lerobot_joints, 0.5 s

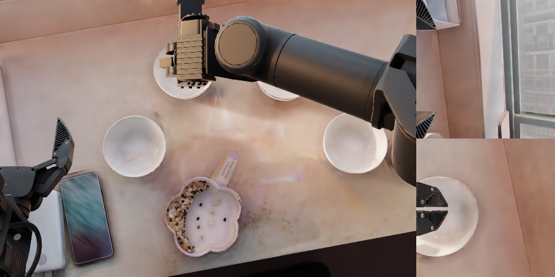R joints -77 -6 100 -53 -149 21 -52, 559 39 59, 26 12 -96, -14 -98 -16, 6. L joints 22 23 13 -136 26 39 -3, 474 296 211, 94 -14 -31, -15 -99 -1, 108. Camera 208 54 998, 22 -4 -98, -18 -98 0
{"right_j1.pos": -77.1, "right_j2.pos": -6.3, "right_j3.pos": 99.8, "right_j4.pos": -53.4, "right_j5.pos": -148.8, "right_j6.pos": 20.9, "right_j7.pos": -52.1, "right_grip.pos": 6, "left_j1.pos": 21.8, "left_j2.pos": 22.8, "left_j3.pos": 13.4, "left_j4.pos": -135.8, "left_j5.pos": 25.7, "left_j6.pos": 38.9, "left_j7.pos": -2.9, "left_grip.pos": 100}

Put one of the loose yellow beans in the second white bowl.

{"right_j1.pos": -74.1, "right_j2.pos": -4.4, "right_j3.pos": 99.0, "right_j4.pos": -49.1, "right_j5.pos": -146.4, "right_j6.pos": 21.4, "right_j7.pos": -50.1, "right_grip.pos": 15, "left_j1.pos": 21.8, "left_j2.pos": 22.8, "left_j3.pos": 13.4, "left_j4.pos": -135.8, "left_j5.pos": 25.7, "left_j6.pos": 38.9, "left_j7.pos": -2.9, "left_grip.pos": 100}
